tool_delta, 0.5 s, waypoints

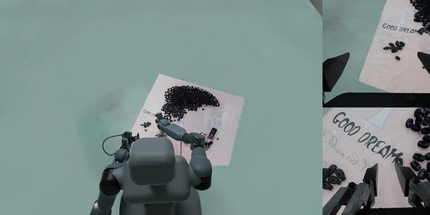R -57 1545 690, -15 82 55, 96 0 28, 29. L -275 1367 489, 8 59 80, 99 1 -11, 101. Camera 1595, -2 88 47, 100 2 0

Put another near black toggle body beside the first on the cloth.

R504528516494500508499
